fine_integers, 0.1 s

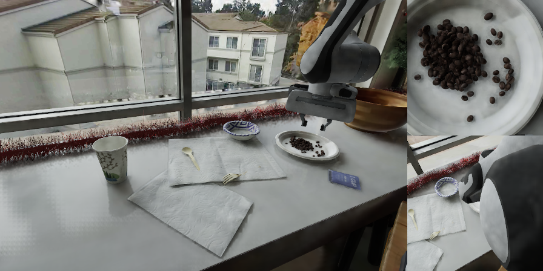R 366 -303 117, -1 3 -100, -98 -19 1, 44. Camera 169 423 405, 62 -63 -46, -70 -71 2
36630,-30313,11714,-24100,19937,425,4447

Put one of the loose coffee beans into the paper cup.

37390,-30505,11792,-24367,19793,31,4496
